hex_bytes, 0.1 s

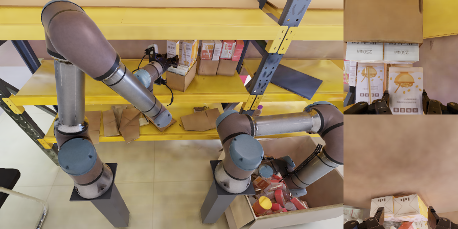R 720 1199 670, 44 66 60, 78 -62 11, 71. L 9 468 863, 42 11 90, -90 0 43, 51. Camera 660, 1 73 69, 100 -2 0

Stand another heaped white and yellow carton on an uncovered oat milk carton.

7C782685E8008008002ED7FB801866800800800A73
